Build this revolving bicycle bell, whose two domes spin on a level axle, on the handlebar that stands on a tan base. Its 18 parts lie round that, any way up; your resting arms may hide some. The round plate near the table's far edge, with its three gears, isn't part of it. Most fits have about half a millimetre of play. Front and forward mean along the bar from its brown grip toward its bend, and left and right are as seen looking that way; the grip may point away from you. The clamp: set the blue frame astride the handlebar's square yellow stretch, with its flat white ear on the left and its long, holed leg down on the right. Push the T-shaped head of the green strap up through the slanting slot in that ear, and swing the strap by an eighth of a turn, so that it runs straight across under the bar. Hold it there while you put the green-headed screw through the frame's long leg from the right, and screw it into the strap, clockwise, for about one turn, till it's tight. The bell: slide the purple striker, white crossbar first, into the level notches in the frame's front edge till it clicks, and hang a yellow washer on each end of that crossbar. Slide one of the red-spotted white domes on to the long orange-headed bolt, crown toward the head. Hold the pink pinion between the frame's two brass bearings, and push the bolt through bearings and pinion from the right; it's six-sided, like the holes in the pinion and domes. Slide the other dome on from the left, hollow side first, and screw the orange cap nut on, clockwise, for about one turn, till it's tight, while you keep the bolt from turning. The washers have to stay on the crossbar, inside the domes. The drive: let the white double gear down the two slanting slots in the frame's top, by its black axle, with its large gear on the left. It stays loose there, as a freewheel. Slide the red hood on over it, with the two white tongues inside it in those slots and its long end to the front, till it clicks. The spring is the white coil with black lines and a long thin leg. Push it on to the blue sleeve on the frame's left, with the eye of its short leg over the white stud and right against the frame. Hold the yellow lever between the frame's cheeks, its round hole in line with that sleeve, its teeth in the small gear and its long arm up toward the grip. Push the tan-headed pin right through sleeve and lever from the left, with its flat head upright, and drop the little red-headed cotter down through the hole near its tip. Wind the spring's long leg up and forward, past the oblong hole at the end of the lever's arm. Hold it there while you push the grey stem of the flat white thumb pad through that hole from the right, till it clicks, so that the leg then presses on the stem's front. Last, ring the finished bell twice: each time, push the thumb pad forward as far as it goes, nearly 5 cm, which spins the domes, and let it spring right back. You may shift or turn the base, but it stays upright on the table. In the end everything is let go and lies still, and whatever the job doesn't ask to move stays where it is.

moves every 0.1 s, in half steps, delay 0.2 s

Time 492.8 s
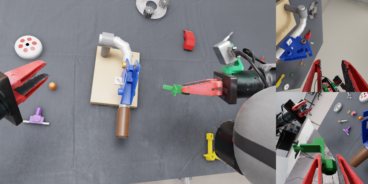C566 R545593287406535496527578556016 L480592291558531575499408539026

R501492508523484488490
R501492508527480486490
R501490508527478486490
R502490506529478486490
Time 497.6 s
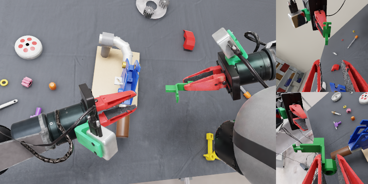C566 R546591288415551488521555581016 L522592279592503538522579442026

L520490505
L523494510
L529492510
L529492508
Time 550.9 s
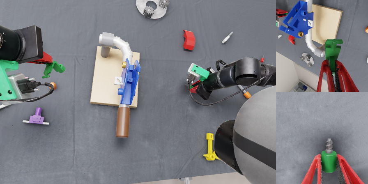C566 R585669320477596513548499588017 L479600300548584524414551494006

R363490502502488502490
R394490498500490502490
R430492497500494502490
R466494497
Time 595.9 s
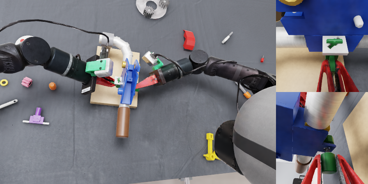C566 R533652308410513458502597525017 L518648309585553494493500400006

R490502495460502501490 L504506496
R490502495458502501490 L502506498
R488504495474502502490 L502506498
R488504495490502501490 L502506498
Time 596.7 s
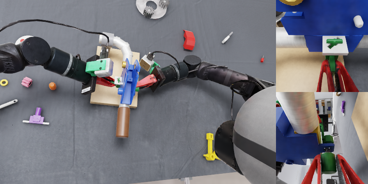C566 R533652308410498456501600494017 L518648309585553494493500400006

R490504497 L502506498
R492504497 L502506498
R492504497 L502506498
R492504497 L504506498
R492504497 L504506498
R492504497 L502506498
R492504497 L502506498
R492504497 L504506498
R494504498498502500514 L504506498
R496504498498502500511 L502506498
R500502496500502500508 L502506498
R514494495 L502504498
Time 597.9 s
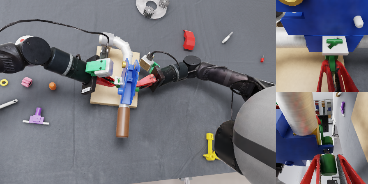C566 R531653308409499458502600493027 L518648309585553494493500400006

R518494499 L502506498
R520498503 L502506498
R522498506 L502504498
R520498505 L502506498
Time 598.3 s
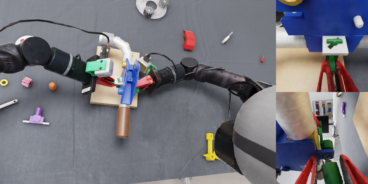C566 R530652306409498458501600493027 L518648309585553494493500400006

R520498503 L502506498
R514498505514504499500 L502504498
R508498507528508498500 L502504498
R508496507524506500500 L502506498
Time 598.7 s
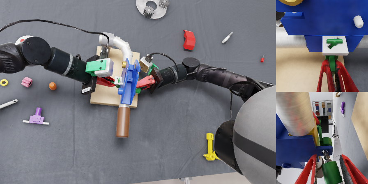C566 R531653306409500459501600496027 L518648309585553494493500400006

R509496509524506500500 L502504498
R506498506532510498500 L502504498
R506496502536512501500 L502506498
R510494505536510501500 L502506498
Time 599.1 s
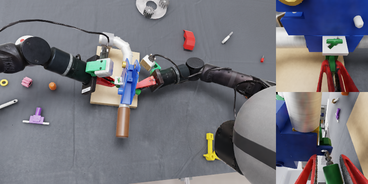C566 R531653307407508465503599516027 L518648309585553494493500400006

R512500503536510501500 L502506498
R510500503536510503500 L502504498
R508500501534510503500 L502504498
R508500503536510503500 L502506498
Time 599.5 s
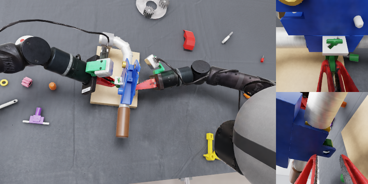C566 R531652307404515475503591542027 L518648309585553494493500400006

R506500498534510505500 L502506498
R506502498534510505500 L502504498
R506502498534508505500 L502504498
R506502498532508504500 L502506498
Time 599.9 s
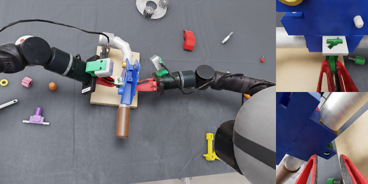C566 R531652308402517486504576564027 L518648309585553494493500400006

R506500498532508506500 L502504498
R504500496532508506500 L502504498
R504502496532508506500 L502504498
R504502496531506508500 L502504498
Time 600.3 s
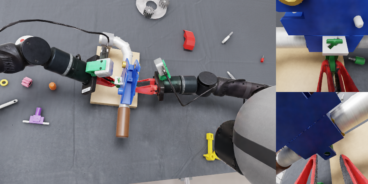C566 R531652308401516496506557582027 L518648309585553494493500400006

R504502496529504508500 L502506498
R502502496529504508500 L502504498
R500500498531504508500 L502504498
R500502498529504510500 L502504498
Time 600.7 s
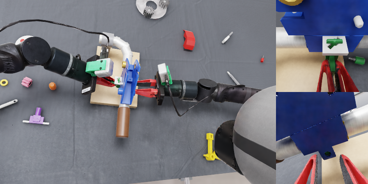C566 R531652308401510502506533594027 L518648309585553494493500400006

R500502496531502510500 L502504498
R500504498531502510500 L502504498
R500502498516502505500 L502504498
R496502498 L502504498
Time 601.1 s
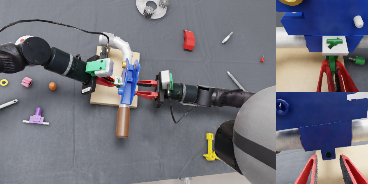C566 R532652308400502506506508600027 L518648309585553494493500400006

R496500498 L502504498
L502504498
R496498500 L502504498
R496498500 L502506498
R496498500 L502504498
L502504498
L502504498
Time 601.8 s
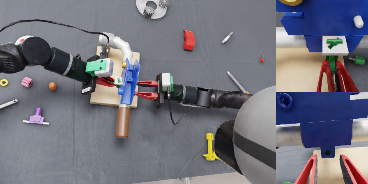C566 R532652308400502506506507600027 L518648309585553494493500400006

L502504498
L502504498
L502504498
L502504498
R500500500500500500472 L502504498
R500500500500500500472 L502504498
R500500500500500500486 L502506498
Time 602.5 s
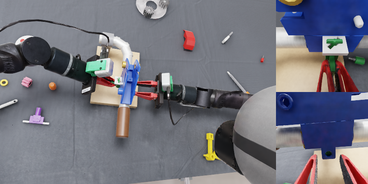C566 R532652308400502506506508600014 L518648309585553494493500400006

L502506498
L502504498
L502504498
L502504498
L502504498
L502506498
L502504498
L502504498
L502504498
L502504498
L502504498
L502504498
L502504498
L502504498
L502504498
L502504498
R512500497500496500540 L502504498
R524502496500492500540 L502504498
R534506499500492498535 L502504498
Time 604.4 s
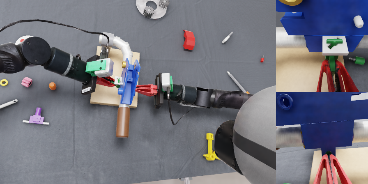C566 R532652307400501505505508600011 L518648309585553494493500400006

R540508505500494496516 L502504498
R528510496499482492505 L502504498
R517514485497470488500 L502506498
R505514484501468482500 L502504498
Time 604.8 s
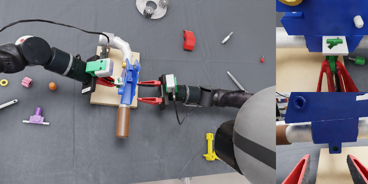C566 R536653304400502495495512599046 L518648309585553494493500400006

R497512484501470480500 L502504498
R494508479504474476500 L502504498
R494508479504478470500 L502504498
R497506480509486467500 L502504498
